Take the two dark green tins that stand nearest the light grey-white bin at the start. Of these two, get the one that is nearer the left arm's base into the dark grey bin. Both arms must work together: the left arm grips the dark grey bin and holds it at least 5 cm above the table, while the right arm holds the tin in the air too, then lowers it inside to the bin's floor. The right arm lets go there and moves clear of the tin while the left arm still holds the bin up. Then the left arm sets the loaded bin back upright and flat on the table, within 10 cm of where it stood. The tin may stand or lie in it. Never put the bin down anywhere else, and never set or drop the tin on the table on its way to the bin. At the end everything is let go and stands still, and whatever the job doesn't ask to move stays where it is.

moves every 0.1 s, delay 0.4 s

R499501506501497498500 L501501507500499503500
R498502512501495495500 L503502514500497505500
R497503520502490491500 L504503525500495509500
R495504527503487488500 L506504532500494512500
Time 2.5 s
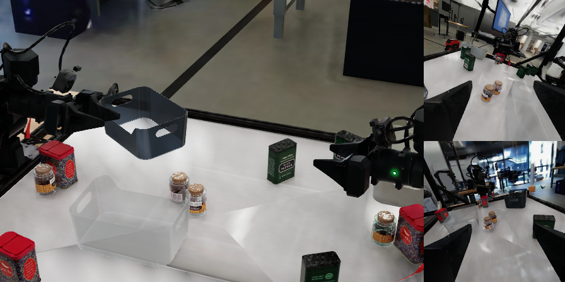C530 R547651498412510547548515587080 L449651530597509476480469407080

R497503520502490492500 L504503523499496508500
R497504520502490492500 L502502523500496508500
R497506525502488489500 L502504531500494511500
R497502520503490492500 L502502526500496509500
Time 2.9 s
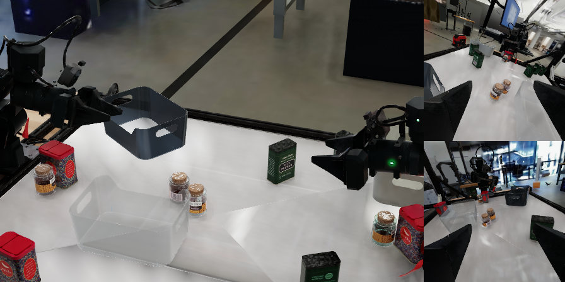C530 R546652504409517539541510591080 L451652538597517483489467406080

R497505518501491492500 L496503524500496508500
R497505522501490490500 L491504530500495509500
R497503522503490491500 L490503530500495509500
R497503521503490491500 L489503529500496509500
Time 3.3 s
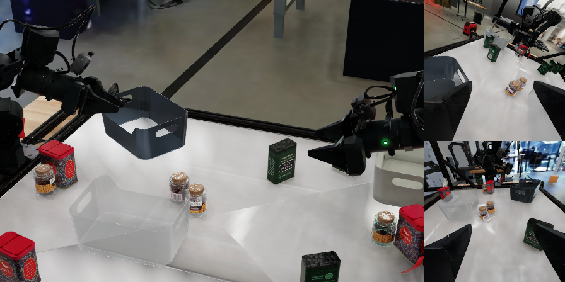C530 R544654513407528525526503596080 L451653549595530489500466406080

R497505523501490490500 L488504532500495510500
R497503522503489491500 L489503531500495509500
R497504522502489491500 L489502530501495509500
R498505524502489491500 L487502533500495510500
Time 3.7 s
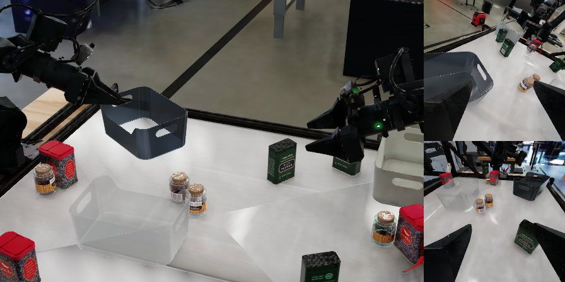C530 R543655521409539514514498599080 L448654560591542495510466407080

R497504522503490491500 L487503531500495509500
R497505521503488489500 L489504529500495510500
R498505521503487488500 L491505528500493512500
R500504513502491492500 L494502519501495509500
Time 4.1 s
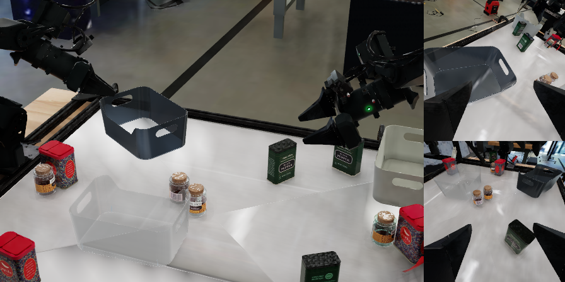C530 R541657530413550501499495600080 L443655572584554501522468408080

R500504509502490491500 L496503511500495509500
R499506509502487488500 L497505510500494512500
R500506510504484486500 L497506512500492515500
R500507511504484486500 L497505513500492514500
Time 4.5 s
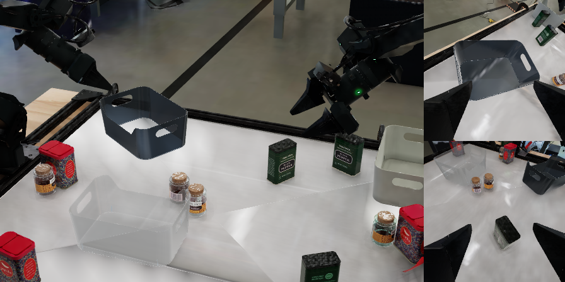C530 R540658538422561490481492598080 L439658583575566506533471410080

R500506510503485486500 L497505511500492514500
R500505509503486488500 L497505511500493513500
R500504506502490492500 L498503507500495509500
R500503505501492493500 L498503506500496507500
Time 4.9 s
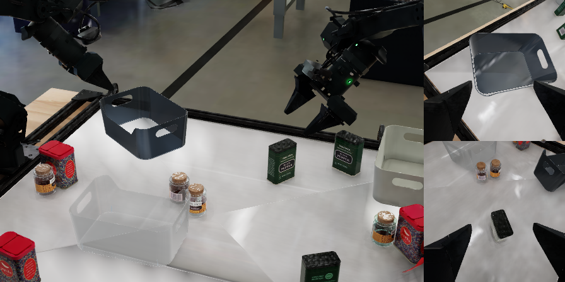C530 R540660542435573479463493593080 L437659588562578512545478414080

R501504506501493493500 L499503505500496506500
R501504505501493493500 L499503505500496506500
R501503504501493494500 L499502505500497506500
R501502503501495496500 L499502503500498505500
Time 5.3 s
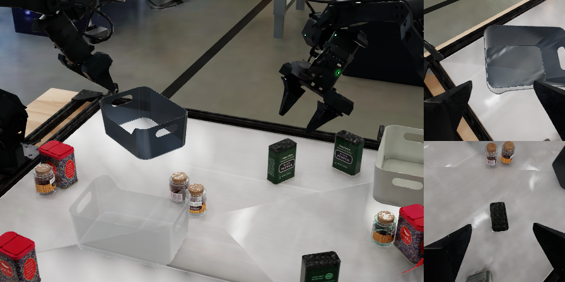C530 R540662545450582472447496585080 L436661591547587516555485418080

R499503502501495496500 L499501503500498504500
R501503503501494495500 L499502504500497505500
R500502502501496496500 L499501503500498504500
hold
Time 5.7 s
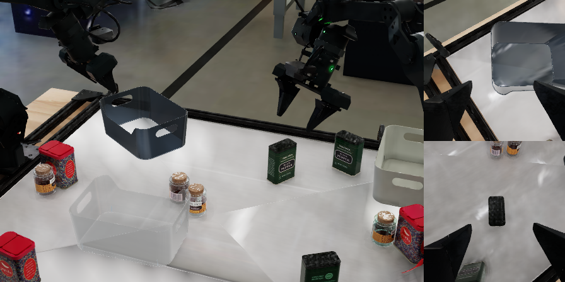C530 R540663547460586470439500579080 L436662593539590519560491420080

hold
hold
hold
hold
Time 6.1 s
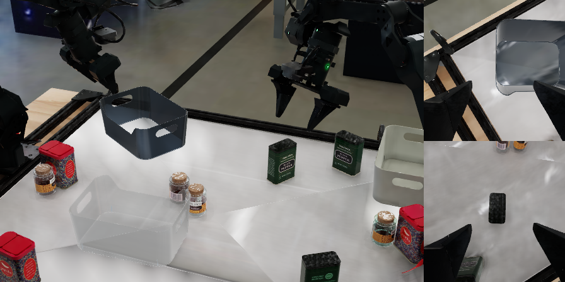C530 R540663548466589469434502575080 L435663594533592520563494422080

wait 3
R499505498499501500482 L503505505500500500460
R497509496500502500482 L506511509501500500460
R493518493500503500489 L510520513501500500471
R491524490500503500500 L513527514500501500490
R493517493 L510519510
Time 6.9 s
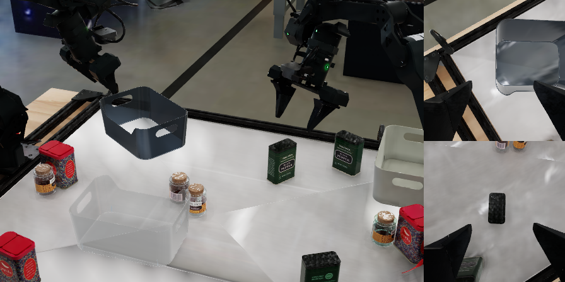C530 R540664548466589468435502576077 L436663594533592519563494422074

R493516494 L509520507
R492519494 L511526507
R491519494 L510526506
R493514496 L508520504
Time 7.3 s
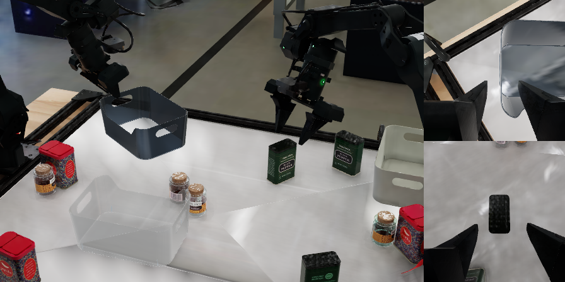C530 R538671545466589469437503578063 L439671599533592520562494422039

R496509498 L504512502
R498506498 L503507501
R499503499500500500460 L501503501500500500461
R499500500500500500460 L500501500500500500461
